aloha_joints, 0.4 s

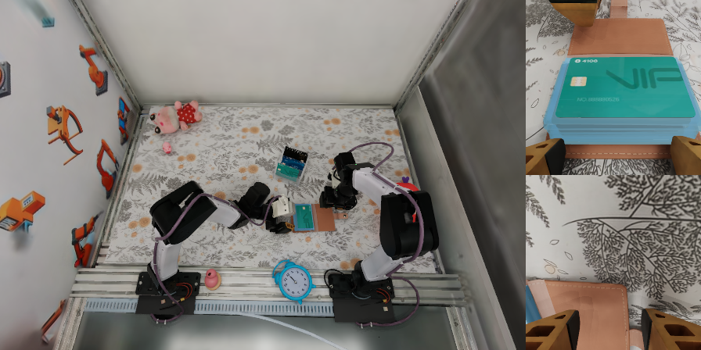R joints 9 96 54 -47 -10 9, 267 -237 24, -1 17 -98, -1 -98 -17, 40. L joints -50 116 47 31 31 23, 230 -92 13, 6 -85 -52, -100 -7 0, 66. Camera -118 -12 946, 48 2 -87, 2 -100 -1
[-0.869, 2.023, 0.815, 0.546, 0.542, 0.399, 0.71, 0.154, 1.671, 0.947, -0.826, -0.174, 0.157, 0.43]

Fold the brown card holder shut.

[-0.869, 2.023, 0.815, 0.546, 0.542, 0.399, 0.71, 0.155, 1.686, 0.926, -0.790, -0.179, 0.159, 0.43]
